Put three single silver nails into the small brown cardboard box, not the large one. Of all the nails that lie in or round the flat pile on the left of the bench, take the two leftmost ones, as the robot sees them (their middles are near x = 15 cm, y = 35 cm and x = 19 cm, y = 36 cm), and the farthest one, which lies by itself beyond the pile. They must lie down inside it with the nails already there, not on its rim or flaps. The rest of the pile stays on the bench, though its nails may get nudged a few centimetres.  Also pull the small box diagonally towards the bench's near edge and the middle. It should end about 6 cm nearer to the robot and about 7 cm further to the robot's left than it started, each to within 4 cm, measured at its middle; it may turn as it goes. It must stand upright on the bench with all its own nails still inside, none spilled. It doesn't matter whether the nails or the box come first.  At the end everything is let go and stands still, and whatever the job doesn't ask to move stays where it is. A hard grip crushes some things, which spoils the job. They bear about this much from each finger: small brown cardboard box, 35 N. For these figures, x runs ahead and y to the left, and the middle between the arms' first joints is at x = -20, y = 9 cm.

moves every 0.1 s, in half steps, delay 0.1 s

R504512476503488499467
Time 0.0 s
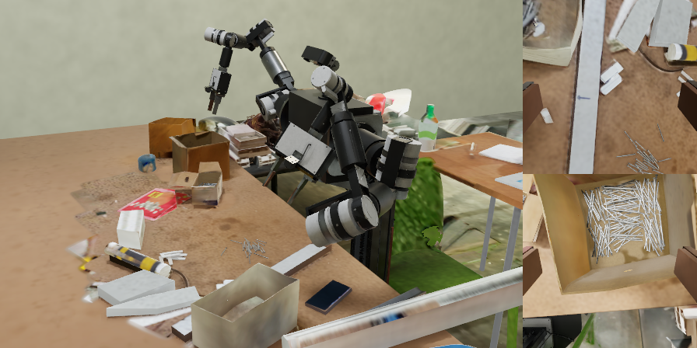C520 R450634805473595487469504595074e489571896 L511632574447583482425464555075e555624524

R507522451505478498468
R513538424508466495487
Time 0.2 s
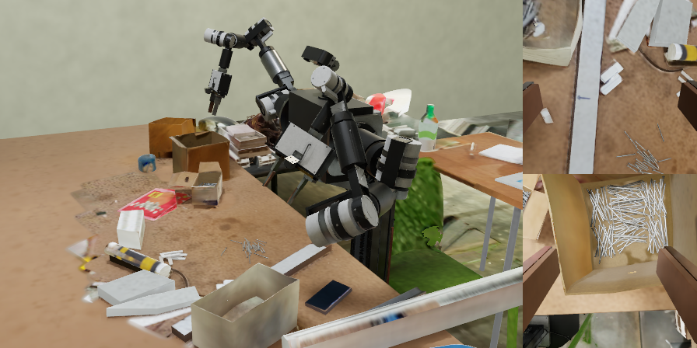C520 R450636802474596486463503593050e487569893 L511632574447583482425464555075e555624524

R517548400511454493500
R520554392514450492500
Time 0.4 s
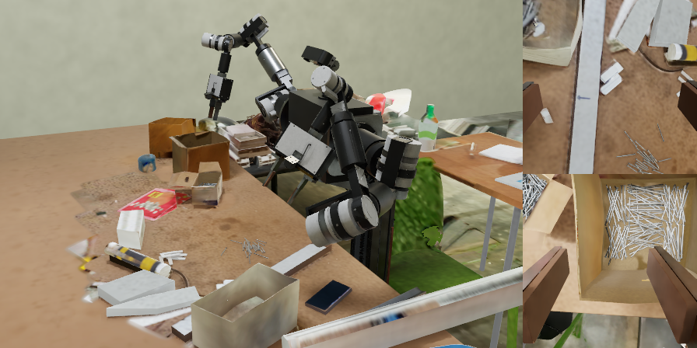C520 R452640792478596486449501586043e481565885 L511632574447583482425464555075e555624524

R519556390515450493500
R519560390515448493500e419468360
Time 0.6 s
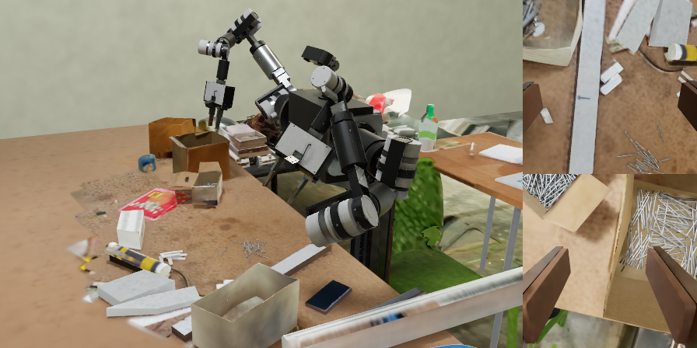C520 R454646780483598487434499575042e472560873 L511632574447583482425464555075e555624524

R519562390514448492500
R519566394514450492500
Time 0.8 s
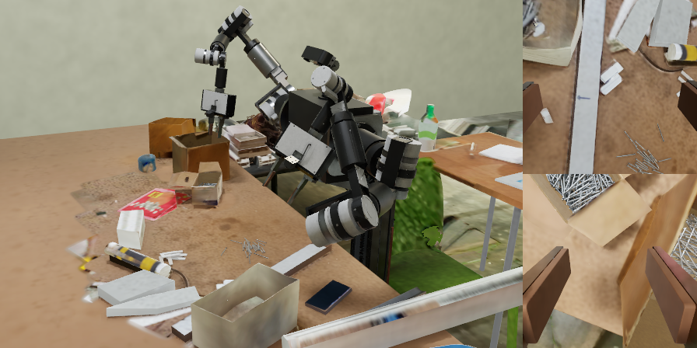C520 R455652768488599489420497560042e463557858 L511632574447583482425464555075e555624524

R519572396514448490500
R519576402514448492500
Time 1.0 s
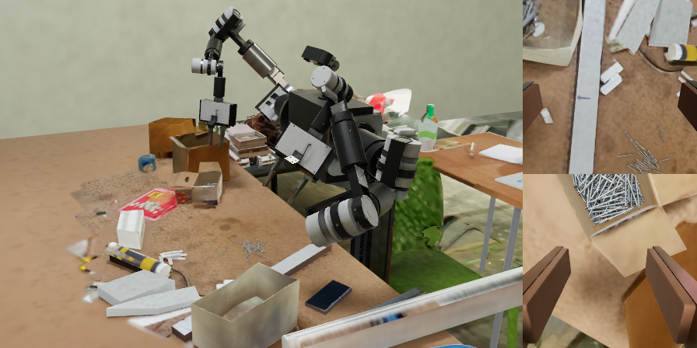C520 R457659757493599492410497543042e455559842 L511632574447583482425464555075e555624524

R518580409514452492500
R513566430511462493500
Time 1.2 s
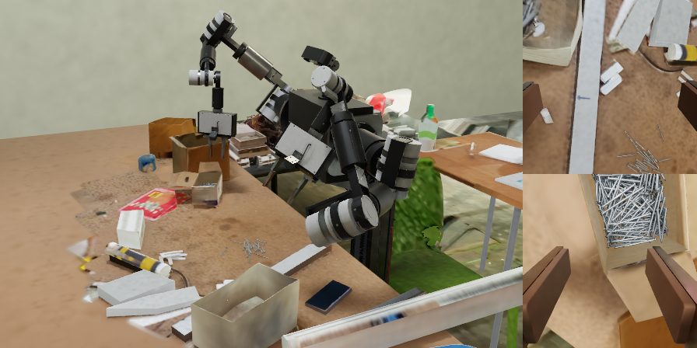C520 R459667747497600496403498525042e448563827 L511632574447583482425464555075e555624524

R510550450506472496500
R505524474503486499500
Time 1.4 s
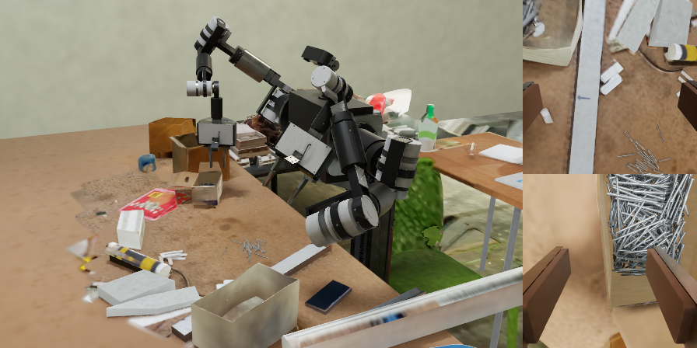C520 R460674740499600499401499512042e444567817 L511632574447583482425464555075e555624524

R502506494
hold
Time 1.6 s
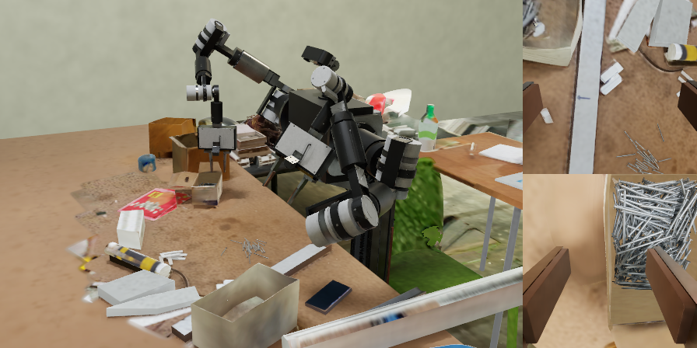C520 R461676738499600500400499508042e443569813 L511632574447583482425464555075e555624524

hold
hold
R500520494501498498480
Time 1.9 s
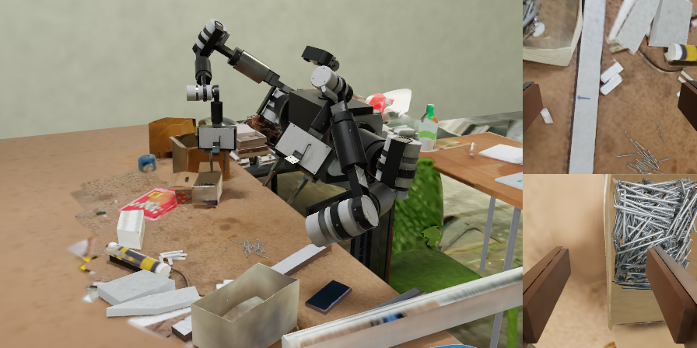C520 R461676738499600500400499508042e443569813 L511632574447583482425464555075e555624524

R500540489501496498480
R501552492501496498492
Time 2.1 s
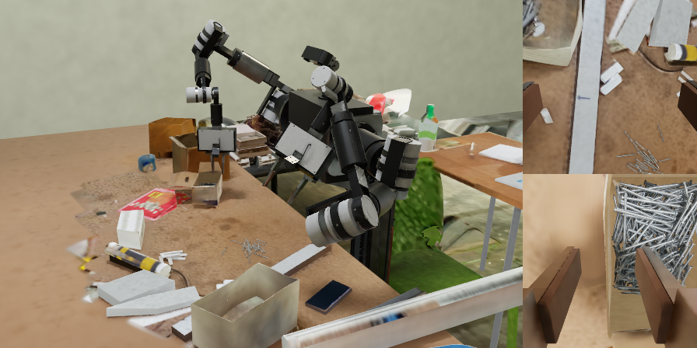C520 R460678737500600500400500507027e442570812 L511632574447583482425464555075e555624524

R501556496
R503552499
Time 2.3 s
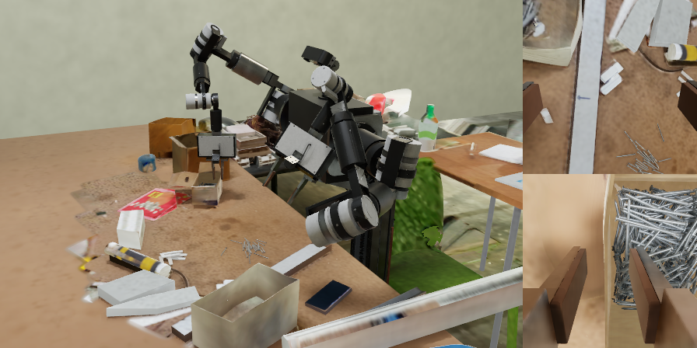C520 R460684736500600500400500506023e440573809 L511632574447583482425464555075e555624524

R502548501
R501526503500500500483
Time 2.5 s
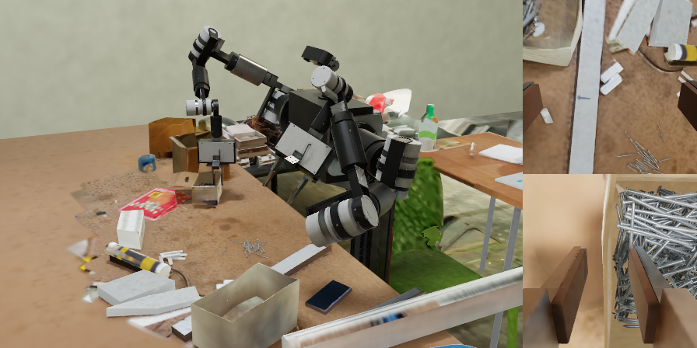C520 R460689736500600500400500506023e439576808 L511632574447583482425464555075e555624524

R501506503500500500483
R500500500500500500495
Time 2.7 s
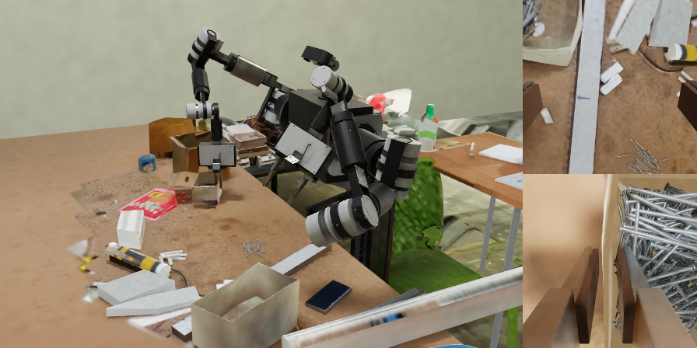C520 R461692736500600500400500506007e438577807 L511632574447583482425464555075e555624524

hold
hold
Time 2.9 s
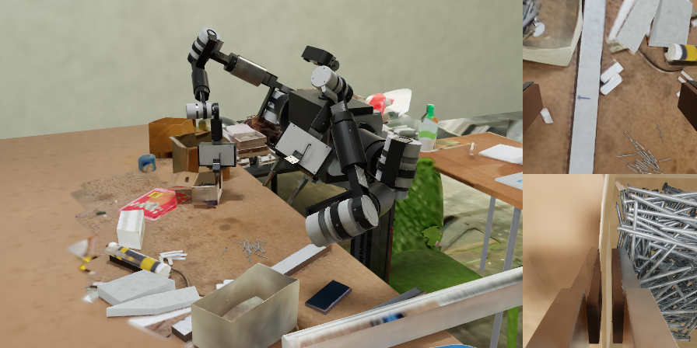C520 R461692736500600500400500506004e438577807 L511632574447583482425464555075e555624524

hold
R508498496
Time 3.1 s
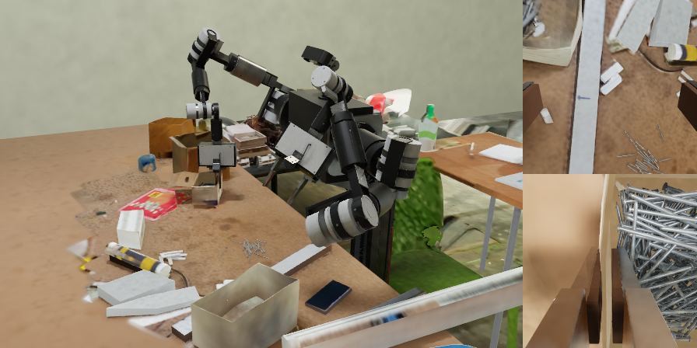C520 R461692736500600500400500506004e438577807 L511632574447583482425464555075e555624524

R514494492
R523494485
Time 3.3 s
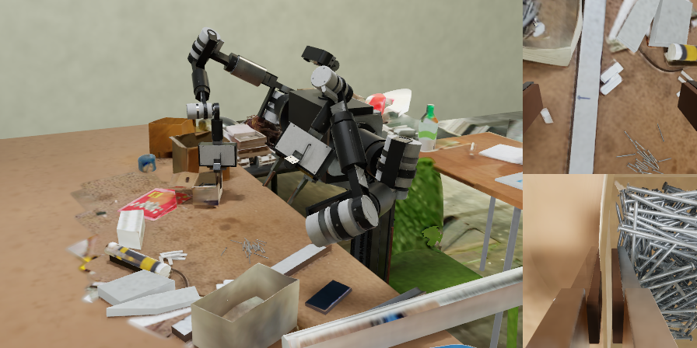C520 R462691736500600500400500506004e439577806 L511632574447583482425464555075e555624524

R528498482
R530500481
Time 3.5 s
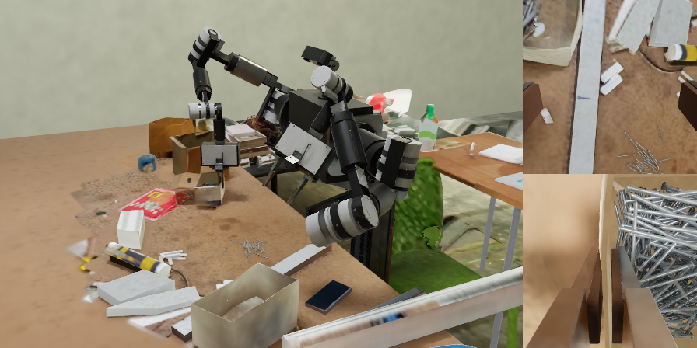C520 R463691735500600500400500506004e439576804 L511632574447583482425464555075e555624524

R532498482
R532498482
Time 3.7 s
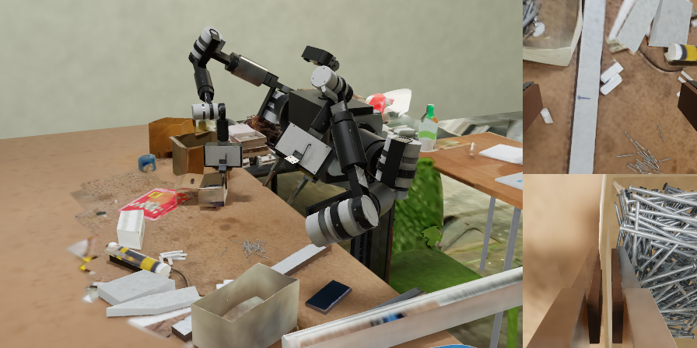C520 R467691732500600500400500506004e441575801 L511632574447583482425464555075e555624524

R532498482
R532498482
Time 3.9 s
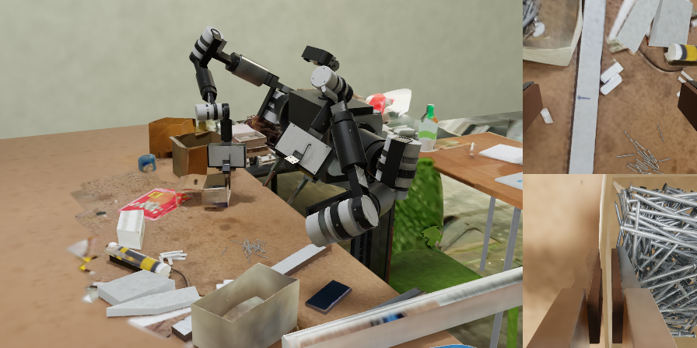C520 R471691730500600500400500506004e442575798 L511632574447583482425464555075e555624524

R530498481
R530500481
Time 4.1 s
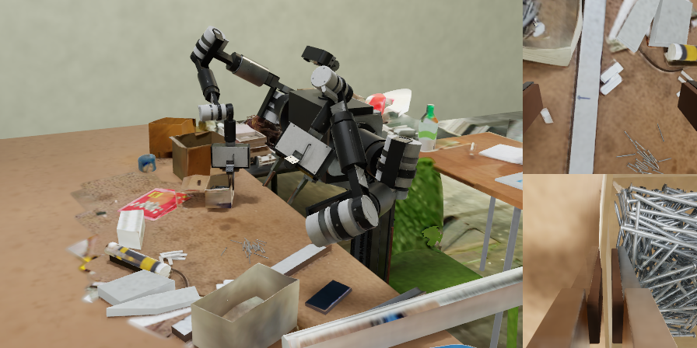C520 R474690729500600500400500506004e443574795 L511632574447583482425464555075e555624524

R530500481
R524498485
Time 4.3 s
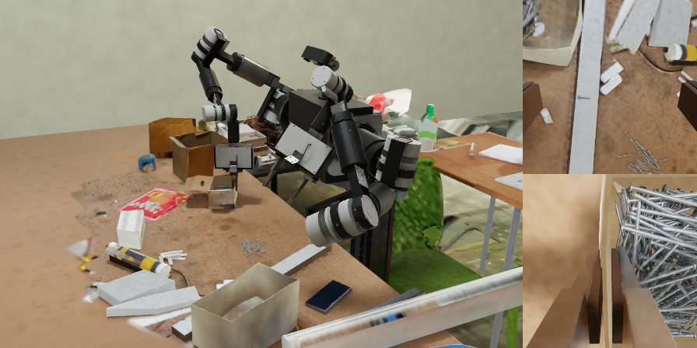C520 R478691727500600500400500506004e444574792 L511632574447583482425464555075e555624524

R519498490
R508498495
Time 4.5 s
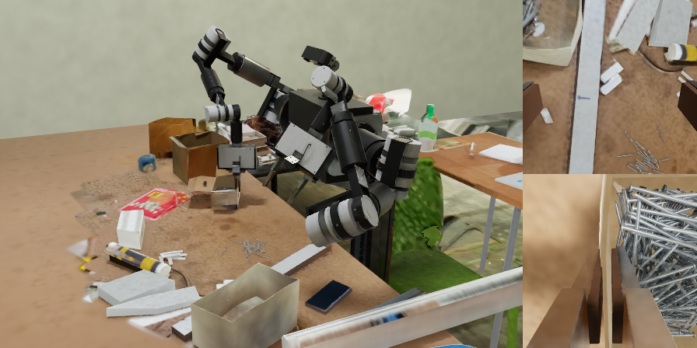C520 R480690725500600500400500506004e445574790 L511632574447583482425464555075e555624524

hold
hold
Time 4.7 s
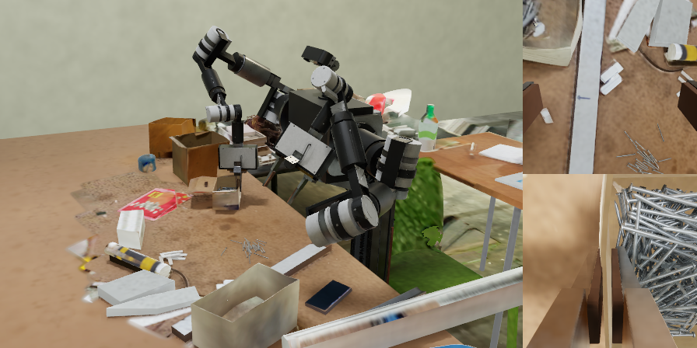C520 R481690725500600500400500506004e446574789 L511632574447583482425464555075e555624524

hold
R501500498500500500526
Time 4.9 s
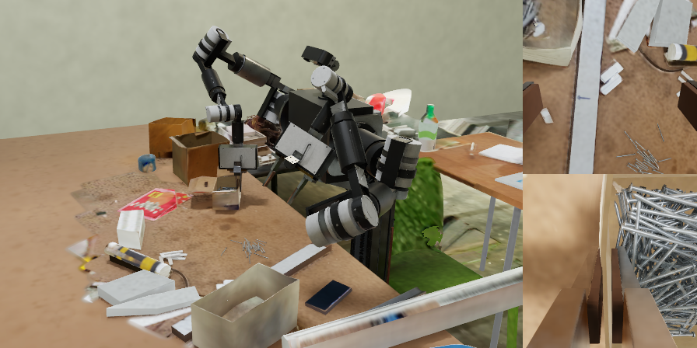C520 R481690725500600500400500506004e446574789 L511632574447583482425464555075e555624524

R500500500500500500526
R500480500500500500510
